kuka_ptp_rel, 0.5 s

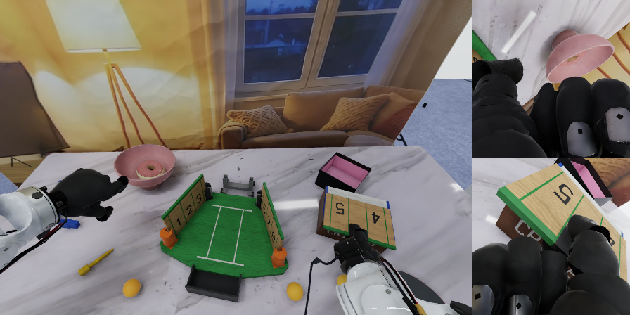R joints -77 -36 33 -108 103 -43 -66, 436 -298 83, 100 -9 1, -1 0 100, 28, tips -57 -111 190, -46 -149 201, -50 -116 104, -25 -109 113, -14 -106 107. L joints 86 -12 -61 -115 46 4 -10, 464 294 195, 26 -14 -96, 96 -11 27, 32, tips -24 117 209, -10 147 210, -23 116 122, -2 109 119, 11 106 111. Camera 164 -9 619, 72 1 -69, 0 -100 -2

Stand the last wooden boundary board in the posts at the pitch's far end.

R: PTP_REL {A1 0.02, A2 0.02, A3 0.04, A4 -0.05, A5 0.06, A6 -0.04, A7 -0.11}
R: GRIP(0.0)
R: SET_thumb({thumb_x 9.0, thumb_y -9.7, thumb_z -3.6})
R: SET_index({index_x 7.9, index_y 15.5, index_z -9.7})
L: GRIP(33.7)
